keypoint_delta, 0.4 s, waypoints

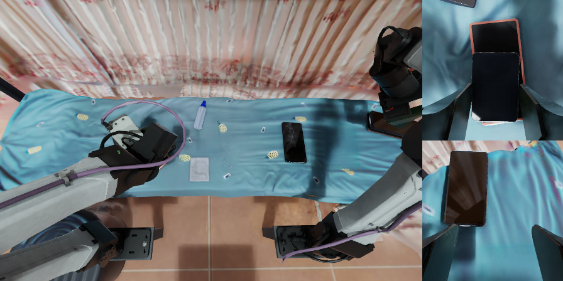R 561 425 293, 83 49 -26, -29 -2 -96, 86. L -209 517 199, -43 66 61, 78 -6 62, 54. Camera 563, 0 91 42, 100 0 0

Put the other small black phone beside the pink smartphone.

R500500500501499505499499496 L453505487485496492517494520
